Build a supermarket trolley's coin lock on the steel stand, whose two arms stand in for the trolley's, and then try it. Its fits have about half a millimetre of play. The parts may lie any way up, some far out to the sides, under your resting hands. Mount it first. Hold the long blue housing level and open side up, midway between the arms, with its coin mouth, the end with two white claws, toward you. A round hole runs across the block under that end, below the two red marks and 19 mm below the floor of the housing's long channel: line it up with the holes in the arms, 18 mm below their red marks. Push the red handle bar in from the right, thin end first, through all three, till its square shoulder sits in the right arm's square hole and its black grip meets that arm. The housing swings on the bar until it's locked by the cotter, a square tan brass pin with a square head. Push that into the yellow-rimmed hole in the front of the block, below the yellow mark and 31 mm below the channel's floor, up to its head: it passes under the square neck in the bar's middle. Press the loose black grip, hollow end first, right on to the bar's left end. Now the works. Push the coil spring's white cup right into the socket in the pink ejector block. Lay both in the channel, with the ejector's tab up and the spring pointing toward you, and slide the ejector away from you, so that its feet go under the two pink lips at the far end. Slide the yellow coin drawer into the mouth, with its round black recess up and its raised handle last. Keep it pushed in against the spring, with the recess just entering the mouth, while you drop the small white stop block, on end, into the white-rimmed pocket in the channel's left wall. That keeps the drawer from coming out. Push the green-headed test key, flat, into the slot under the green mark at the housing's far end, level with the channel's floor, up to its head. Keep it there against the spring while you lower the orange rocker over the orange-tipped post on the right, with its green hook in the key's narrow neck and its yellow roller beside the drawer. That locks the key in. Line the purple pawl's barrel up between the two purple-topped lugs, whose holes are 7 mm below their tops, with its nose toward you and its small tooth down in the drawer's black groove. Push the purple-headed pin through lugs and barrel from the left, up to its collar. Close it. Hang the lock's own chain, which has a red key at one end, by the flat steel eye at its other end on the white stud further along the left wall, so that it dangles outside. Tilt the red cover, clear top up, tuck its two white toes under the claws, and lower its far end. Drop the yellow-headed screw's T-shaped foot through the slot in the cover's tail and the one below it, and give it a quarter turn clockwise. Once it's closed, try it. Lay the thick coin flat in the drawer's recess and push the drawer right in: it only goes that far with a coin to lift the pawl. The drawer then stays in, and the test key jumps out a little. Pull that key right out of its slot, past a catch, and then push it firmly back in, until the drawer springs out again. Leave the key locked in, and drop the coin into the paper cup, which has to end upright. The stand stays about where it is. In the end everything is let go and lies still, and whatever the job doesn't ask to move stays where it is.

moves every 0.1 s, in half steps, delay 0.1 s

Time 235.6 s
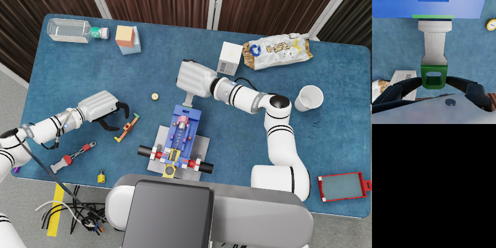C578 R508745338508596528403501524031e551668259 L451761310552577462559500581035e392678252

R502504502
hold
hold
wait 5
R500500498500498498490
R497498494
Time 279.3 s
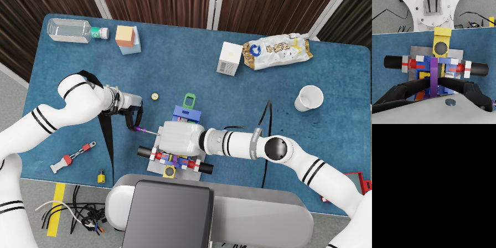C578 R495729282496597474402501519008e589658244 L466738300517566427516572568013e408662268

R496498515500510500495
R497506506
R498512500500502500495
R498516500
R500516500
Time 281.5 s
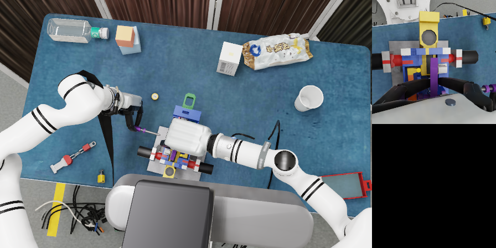C578 R494735285472595484407477527008e593682233 L466738300517566427516572568013e408662268

R500504500
R500504500
R500504500
R502502498
R506500497
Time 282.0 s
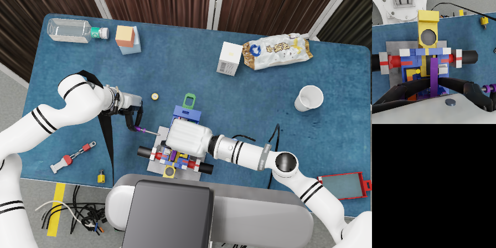C578 R494736285470594484407476528008e593684232 L466738300517566427516572568013e408662268

R504500498497498492500
R504504498496498484500
R504506500498498480500
R504506500496500478500
R504508500498500480500
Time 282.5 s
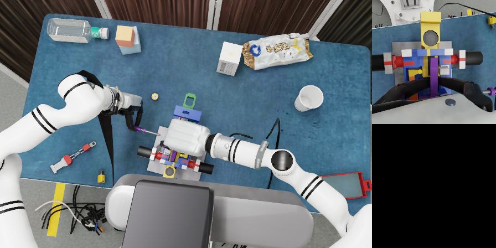C578 R494736285481596480405487529008e592676237 L466738300517566427516572568013e408662268

R504508500500498482500
R504508500498498484500
R504506500498498484500
R502508500501500490500
R502512500506500495500
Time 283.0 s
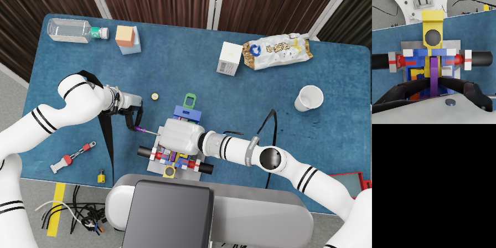C578 R494737285493598479404499528008e589665243 L466738300517566427516572568013e408662268

R502514500506500497500
R502512498
R502508498
R502506498
R502506498
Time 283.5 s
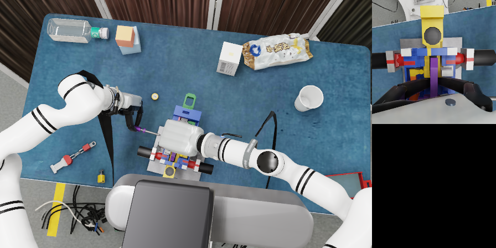C578 R494739285494598482404499528008e589666243 L466738300517566427516572568013e408662268

R502506498
R502504498
R502504498
R502506498
R502506498
R502504498
R502504498
R502506498
R502506498
R502504498
R502506498 L516500496
R502506498 L529502491500498500491
R502506498 L523502491
R502506498 L517502494
R502506498 L518502496498498500491
R502506498 L517500494
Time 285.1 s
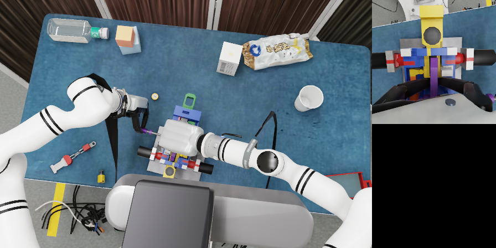C578 R494739285494598482404499528008e589666243 L472738298518566427516572568013e411662269

R502506498 L512500495
R502506498 L510500497
R502506498 L506504499
R502506498 L502506502
R502506498 L500508502
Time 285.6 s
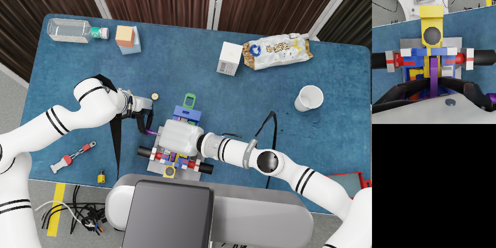C578 R494739285494598482404499528008e589666243 L474739298518565426515572567013e413662270

R502506498 L500510502
R502506498 L502504500
R502506498 L504500498
R502506498 L506498497
R502506498 L506498497
